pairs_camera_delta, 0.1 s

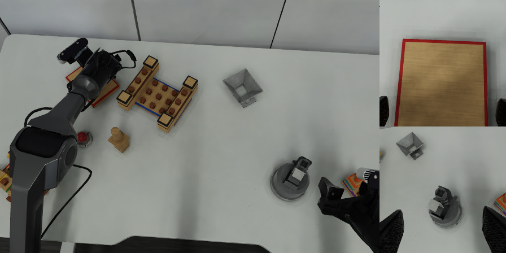R 284 111 691, -7 -39 92, 98 15 14, 73. L -269 -132 1042, -34 2 94, 72 -64 27, 99. Camera 943, 0 -40 -92

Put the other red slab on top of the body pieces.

R: position x=+0 y=+0 z=+0 rotation rx=-0.1 ry=-0.1 rz=+0.0 grip=+1 | L: position x=-4 y=+1 z=+10 rotation rx=+0.1 ry=+0.1 rz=-0.1 grip=+1
